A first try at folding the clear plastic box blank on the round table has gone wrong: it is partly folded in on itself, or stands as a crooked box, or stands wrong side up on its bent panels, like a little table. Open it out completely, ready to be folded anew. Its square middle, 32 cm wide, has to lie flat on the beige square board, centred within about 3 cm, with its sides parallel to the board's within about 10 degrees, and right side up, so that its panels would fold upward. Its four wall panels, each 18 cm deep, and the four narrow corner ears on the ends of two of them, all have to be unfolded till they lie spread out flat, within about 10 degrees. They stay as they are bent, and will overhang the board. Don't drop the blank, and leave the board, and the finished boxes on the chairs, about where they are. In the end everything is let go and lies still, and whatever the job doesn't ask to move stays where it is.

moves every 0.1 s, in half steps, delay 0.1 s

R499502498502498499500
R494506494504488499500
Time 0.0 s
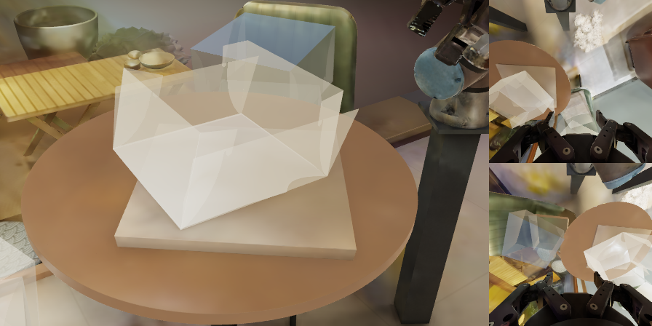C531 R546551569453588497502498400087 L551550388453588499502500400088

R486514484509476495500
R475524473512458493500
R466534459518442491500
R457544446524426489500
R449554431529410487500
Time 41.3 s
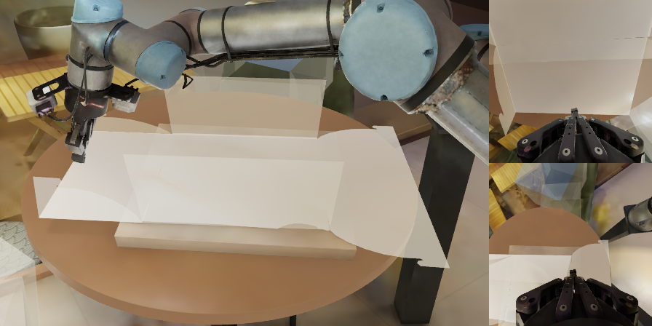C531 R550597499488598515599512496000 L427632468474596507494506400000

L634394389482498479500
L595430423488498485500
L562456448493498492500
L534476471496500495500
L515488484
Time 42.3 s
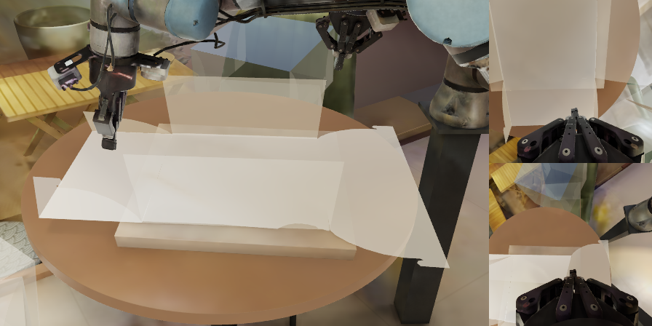C531 R550597499489598515599512496000 L444619454483599499495498400000

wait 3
L507494495
L515488488499500498500
L524482483497500497500
L528476477496498495500
L532474476496498495500
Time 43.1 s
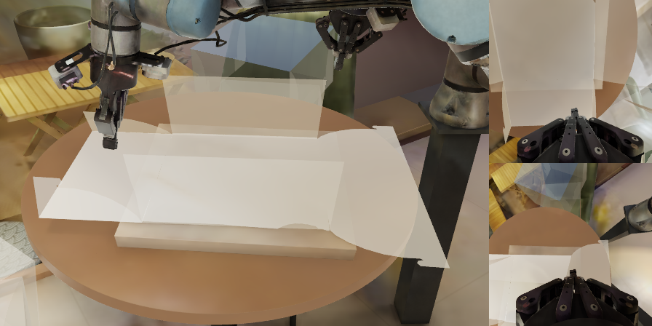C531 R550597499488598515599512496000 L446617452484599499495498400000

L533474473496498495500
L533474473496500495500
L530478476496500495500
R491498493 L529478479496500495500
R482494485499500503500 L530478478496500495500
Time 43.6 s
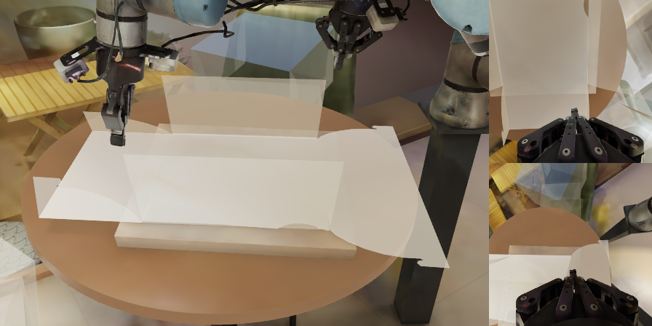C531 R550597499488598515599512496000 L450613449486599497495496400000

R473494478 L530476476496500495500
R469492473 L532474476496500495500
R466492470499498504500 L531474474496500495500
R463490469 L533474473496500495500
R463490469 L533474473496500495500
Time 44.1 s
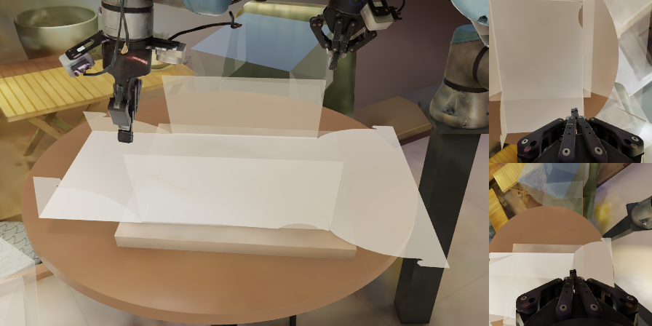C531 R546596496487598514599514496000 L455610445489599495495494400000

R464490471499500504500 L532476476496500495500
R464494471 L532476476496500495500
R464496471499500504500 L532476476496498495500
R463500469 L533474475495498493500
R463500469501498504500 L533474473495498493500
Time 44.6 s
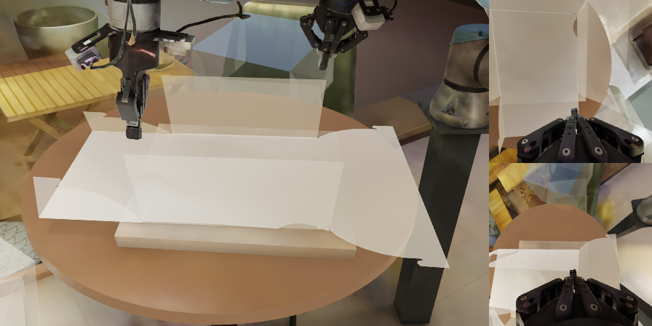C531 R540595491485598514599516496000 L460606441491599493495492400000

R463502469501498504500 L533472473495500493500
R463502469502500506500 L535472472496500495500
R463502469 L535472472496500495500
R469502473 L530478476
R475512477 L530480476496500495500
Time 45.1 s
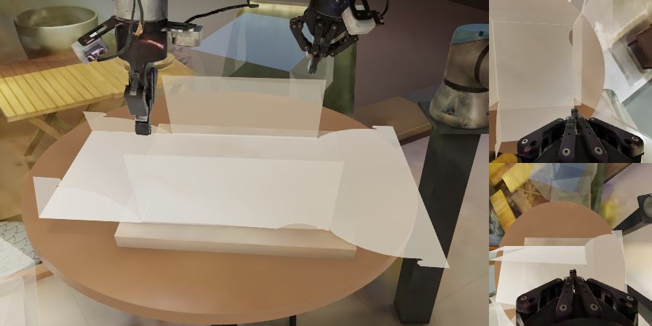C531 R535595487483597514598518496000 L464602437494599490495490401000

R479522482499500503500 L532480476495500493500
R484530485 L533480475494500494500
R485538488 L535480472494500494500
R490542489 L537480472494500494500
R490542489 L535480472495498493500
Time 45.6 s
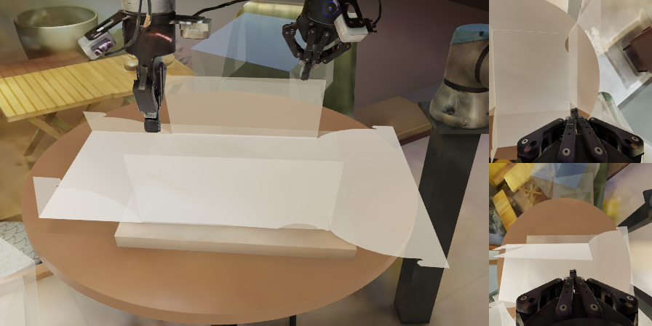C531 R532598485481597514598519496000 L469599434497599488495487401000

R493542498 L527486480496498495500
R496542508 L517490488
R500542517 L510494492
R501544525 L505498496
R502544529 L503498497
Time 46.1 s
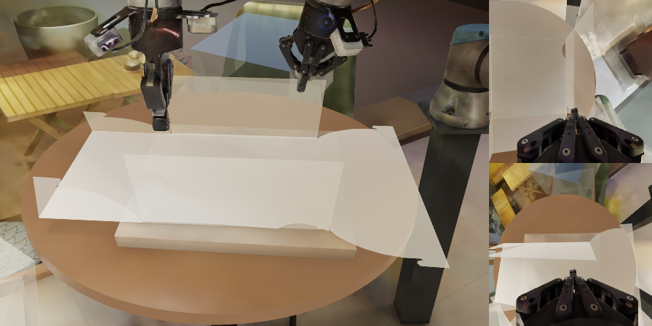C531 R531604485481597514598520496000 L472597431499599486495486401000

R503544531
R502540529
R502526533 L504510499
R501512538 L505522496
R502500542 L507532495
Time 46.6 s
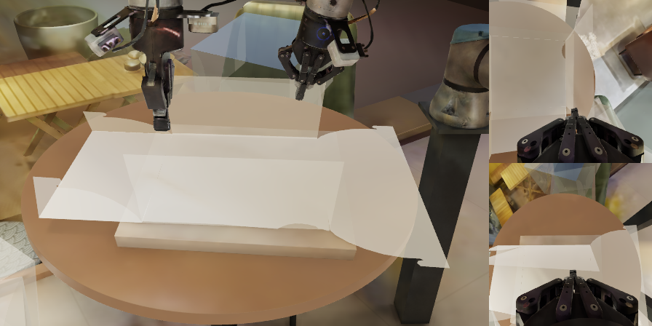C531 R531609490481597514598519496000 L473598431500599486496486401000

R501492544498498501500 L507538495
R502490542 L507538495
R501488544 L504536488
R501488544 L502534482
R502488546 L500532477
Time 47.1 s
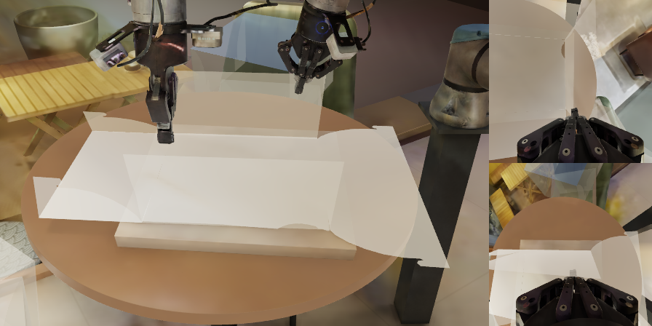C531 R531608496481597513598520497000 L474603430500599486496486401000

R500488547497500499500 L499530473
R501488544 L497528474
R501492544 L497522474502502499500
R502496546497500499500 L497518474504502501500
R502498546 L497516475506502500500
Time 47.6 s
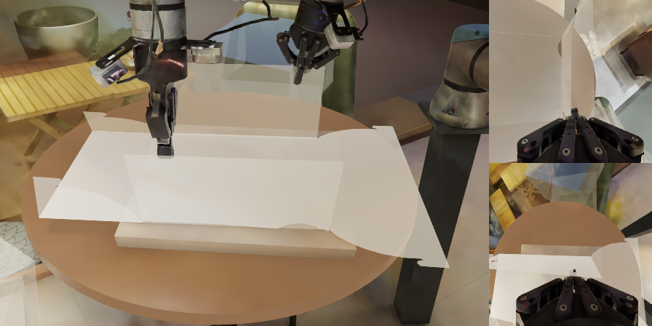C531 R531606503481597512598519496000 L474607426500599486495486401000

R503500548496500501500 L497516475508500499500
R501500549 L497512475508500499500
R501500549 L497512475508500499500
R501502551496500501500 L497512475509500501500
R501502542 L498510482509500501500
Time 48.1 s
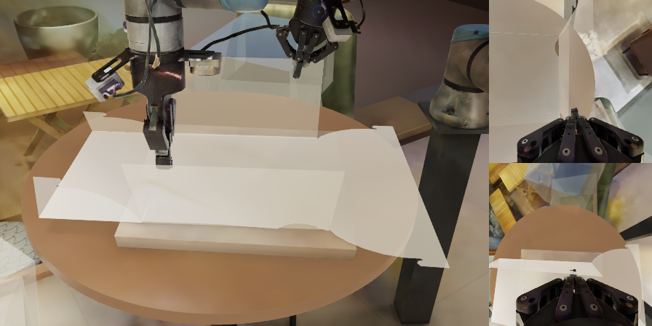C531 R531606510481598510598520496000 L473609422500599490495490401000

R501506542 L498510482509500501500
R500508540 L498510482508500499500
R501512542497500499500 L497510480508500499500
R501514544 L496510478508502499500
R502514546 L497512475508502499500
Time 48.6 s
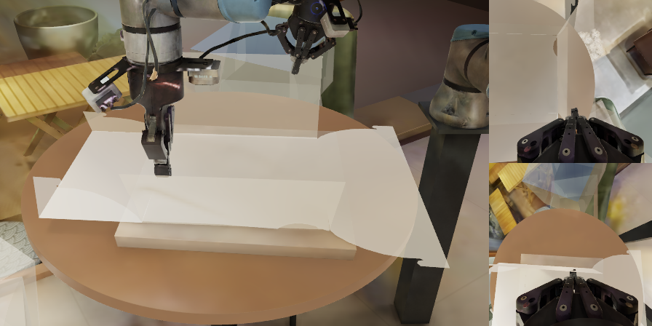C531 R531606516481598509598520496000 L473610418500600494496494400000

R501514549496498499500 L497514475509502501500
R501514549 L497514475509500501500
R502512540 L497512480506500500500
R501516538 L497514480509500501500
R500520536 L496518478511500500500
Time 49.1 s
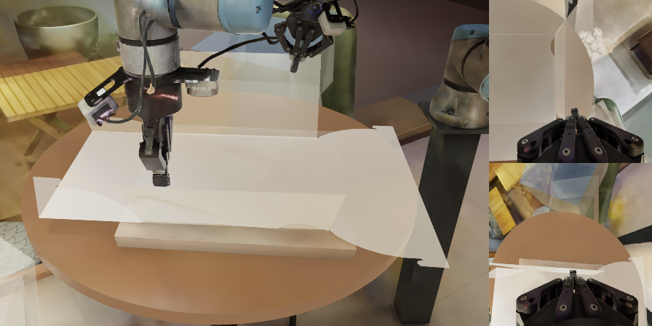C531 R531608523481598507598519496000 L473612415500600498495498400000

R501524538498500501500 L497524474515500499500
R502526540 L496526472516500498500
R502528542496500499500 L497530469516500498500
R502528542 L497530469516500498500
R501528542 L497530469517500500500
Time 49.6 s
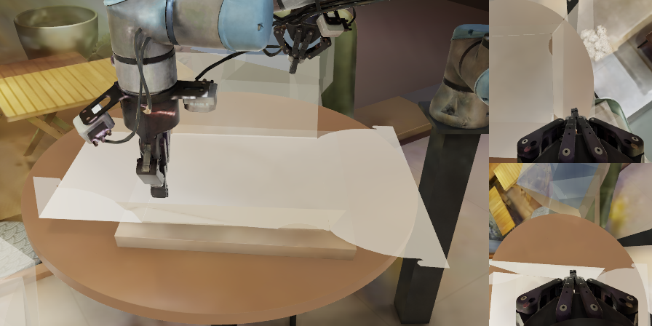C531 R531612529481598506598520496000 L473615410500600506496506400000

R502522533 L497526475515500499500
R501526532 L498528477515502499500
R500528530498500501500 L496530478515502499500
R501534532 L498534477515502499500
R501538532496500499500 L498536477517500500500
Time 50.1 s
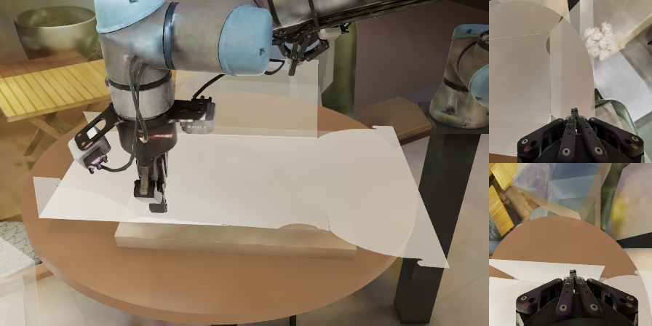C531 R531615534481598505598520496000 L473618407501599514495514401000

R503540531 L497538475517500500500
R503540531 L497538475517500500500
R503540531 L497538475517500500500
R501534527 L498532482515500499500
R503536525498500501500 L498534484515500499500
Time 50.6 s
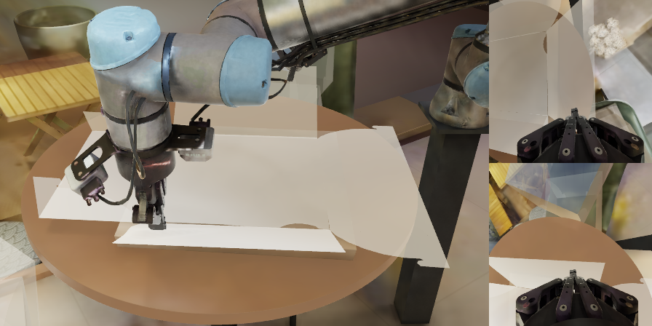C531 R531621539481598504598520495000 L473623403501598522495522403000

R502538523 L497534486515500499500
R502542523496500499500 L497538486515500499500
R501544521 L497540486516500498500
R501546521 L497542486516502498500
R501546521496498499500 L498542484516502498500
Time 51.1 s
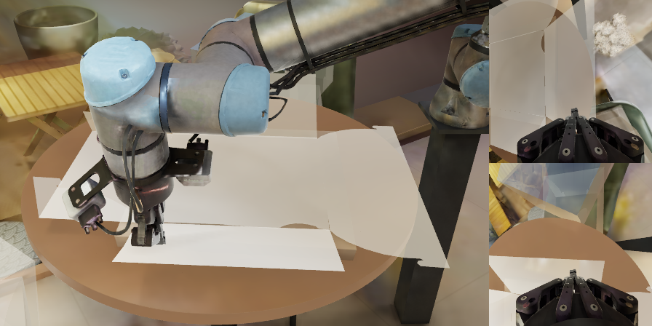C531 R531626542480598502598520495000 L472628400501596530496530405000

R502546523 L498542484517502500500
R502540518 L498536488515500499500
R502542518 L498538490513500500500
R504542516 L499538492510500498500
R504544516 L498540494508500499500
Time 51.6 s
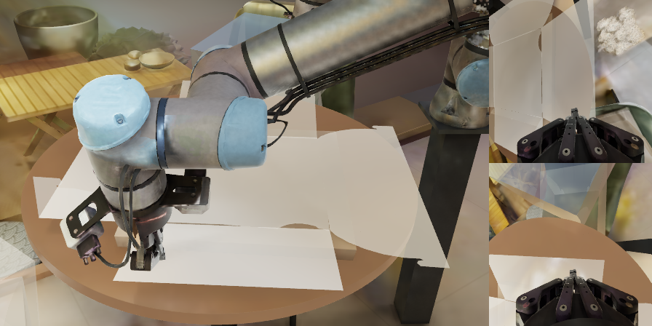C531 R531633545480598501598520496000 L472633398502593537496537407000

R503544514 L498540494506500500500
R503542514 L498540494
R503540514 L498536494
R502538512 L499534496504500501500
R502532510 L499530496
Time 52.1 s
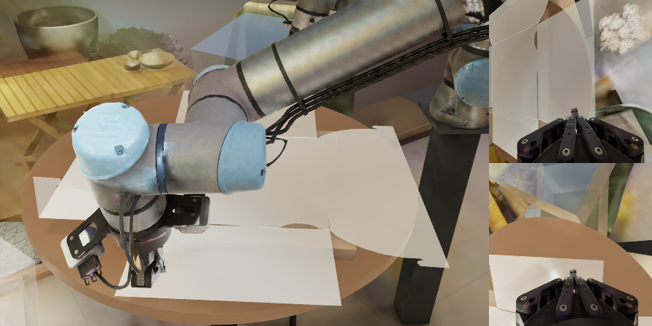C531 R531638547480598500598520496000 L472638397502592539496539408000

R503528508 L499526498
R503526508 L499526498
R502508506 L500508500
R503490503 L500492500
R503474501 L500476500
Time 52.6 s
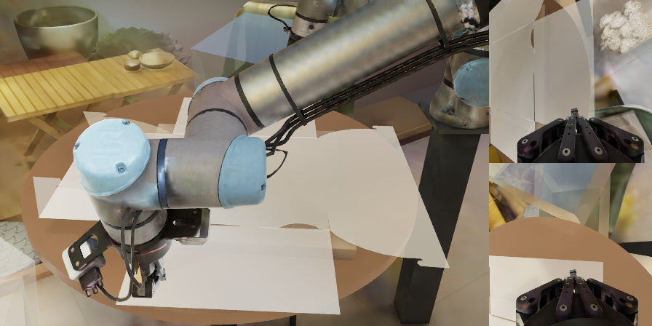C531 R531641549480598500598520496000 L472641397502592540496540409000

R503462501 L500464500
R500464500 L496462501
R500474500 L496472501
R500484500 L496482501
R500492500 L496490501
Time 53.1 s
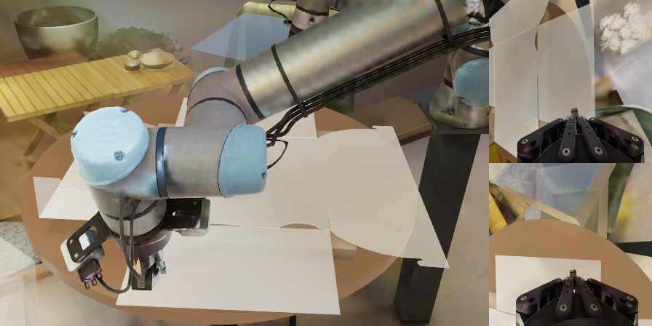C531 R531637549480598500598520496000 L472637397502591540496540409000

L498494501
L498496501
hold
hold
hold
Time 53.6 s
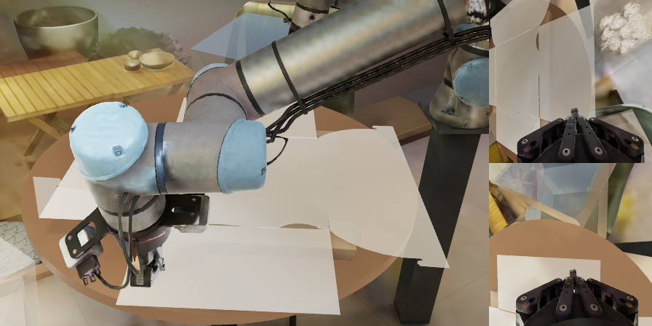C531 R531636549481598500598519496000 L472636397502591540496541409000

hold
R494500500
R477494502
R449484501503500501500
R415474499
R379464495504500501500
R345456488506502500500
R313450479509502501500
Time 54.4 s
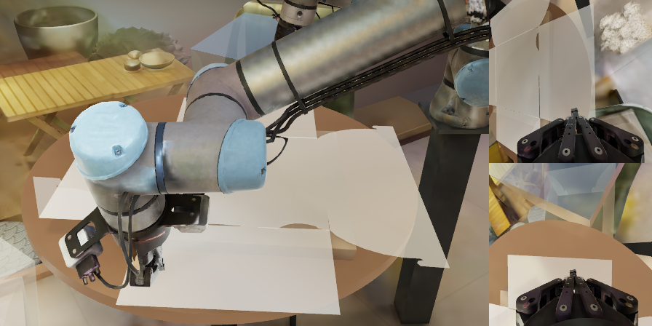C531 R519633549480598502598520496000 L472636397502591540496541409000

R290446466510502503500
R271446449510500503500
R258450433510500505500
R253454413510500505500
R311468426508500504500
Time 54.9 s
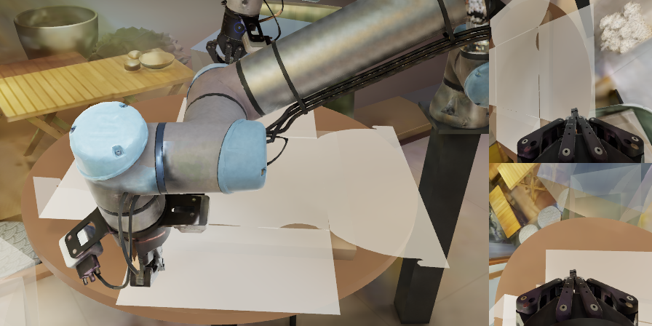C531 R486624543478597507597522496000 L472636397502591540496541409000

R315474412508502504500
R318480398508502505500
R311484379509502507500
R311488362509500507500
R321494352509500507500
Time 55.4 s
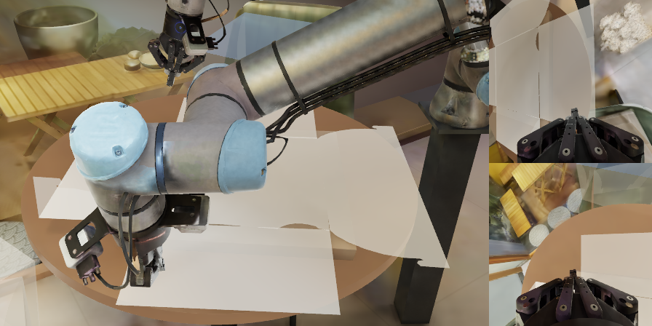C531 R457620528475596511597525497000 L472636397502591540496540409000

R341500349507500508500
R363506352507500508500
R386510363507500508500
R411512377505500507500
R433512399504502505500
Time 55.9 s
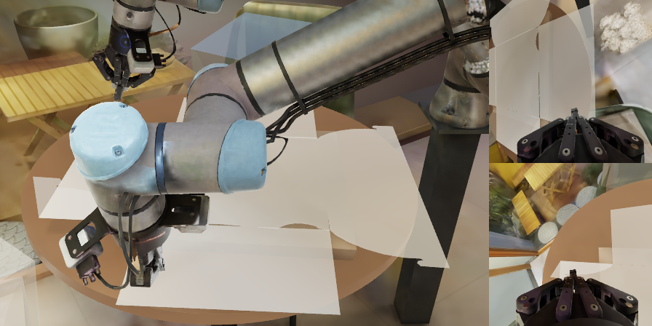C531 R434620507471595515596529498000 L472636397502591540496540409000

R453512423
R471510451
R485508469
R494506483
R498504490
